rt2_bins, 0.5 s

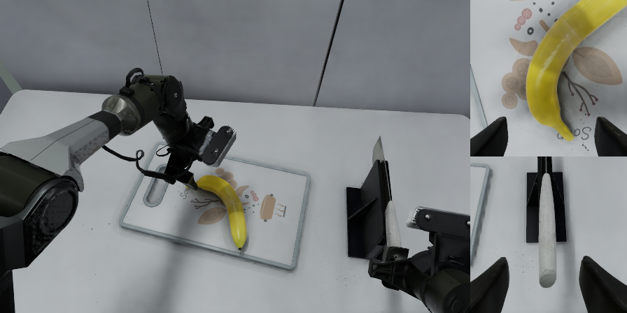R 228 -220 193, 61 -4 -79, -7 -100 0, 51. L 411 116 89, 2 -23 -97, -91 39 -11, 66. Camera 18 8 710, 57 6 -82, 10 -99 0

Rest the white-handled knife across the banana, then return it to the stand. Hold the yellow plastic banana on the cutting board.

0 128 128 128 128 128 128 127 129 126 123 129 129 124 89
